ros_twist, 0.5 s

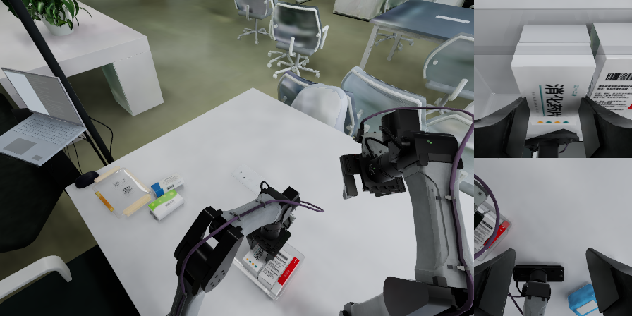R 271 -269 309, 45 1 -90, 3 -100 0, 83. L 231 -13 55, 0 1 -100, -69 -72 -1, 53. Camera -96 73 837, 70 -2 -72, -4 -100 -1

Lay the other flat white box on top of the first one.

right_twist: {linear: {x: 0.000, y: 0.000, z: 0.000}, angular: {x: 0.00, y: 0.00, z: 0.00}}
right_gripper: {position: 0.084}
left_twist: {linear: {x: -0.001, y: 0.000, z: 0.005}, angular: {x: 0.00, y: 0.00, z: 0.00}}
left_gripper: {position: 0.065}
